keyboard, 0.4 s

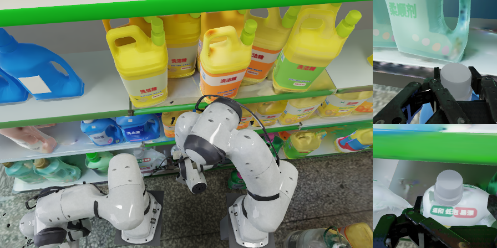R -7 1208 502, -21 62 76, 97 2 25, 88. L -696 1454 300, -34 30 89, 93 0 35, 43. Camera 1138, 1 87 49, 100 -1 0

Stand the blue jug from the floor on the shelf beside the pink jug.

R> x1 L> r24 x40
